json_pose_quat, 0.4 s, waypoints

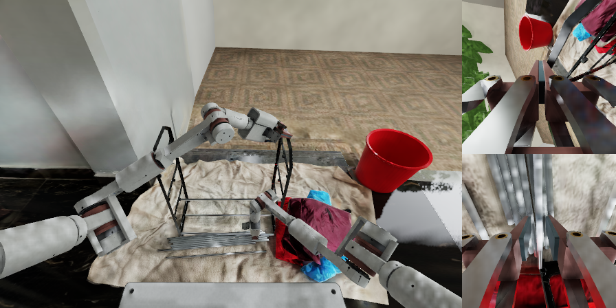R 577 -106 34, 15 -8 -99, 99 -1 15, 20. L 671 -182 560, 40 -73 -55, -26 49 -84, 0. Base. Camera 113 1 1029, 71 0 -71, 0 -100 0
{"right": {"position": [0.577, -0.106, 0.034], "rotation": [0.080, 0.711, 0.699, 0.025], "gripper": 0.020}, "left": {"position": [0.671, -0.182, 0.560], "rotation": [0.119, -0.214, 0.853, -0.460], "gripper": 0.000}, "base": [0.000, 0.000, 0.000]}

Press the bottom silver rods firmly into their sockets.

{"right": {"position": [0.580, -0.106, 0.032], "rotation": [0.081, 0.710, 0.699, 0.026], "gripper": 0.019}, "left": {"position": [0.670, -0.181, 0.555], "rotation": [0.117, -0.213, 0.861, -0.447]}}
